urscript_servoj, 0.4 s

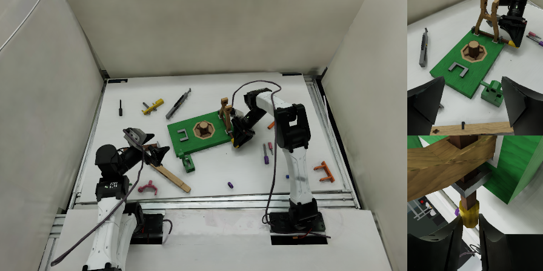R joints 14 138 107 -75 -45 -13, 330 -101 49, -36 63 -69, 20 -67 -72, 19. L joints 5 31 22 2 47 4, 240 204 235, 75 -66 -7, -66 -75 2, 78. Camera -191 23 964, 53 2 -85, -1 -100 -3
servoj([0.2463, 2.4170, 1.8734, -1.3072, -0.7833, -0.2272]) # right
rq_move(199) # right
servoj([0.0869, 0.5373, 0.3833, 0.0355, 0.8218, 0.0629]) # left
rq_move(30) # left

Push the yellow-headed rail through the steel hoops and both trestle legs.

servoj([0.2423, 2.4753, 1.9951, -1.2907, -0.7941, -0.1864]) # right
rq_move(255) # right
rq_move(29) # left
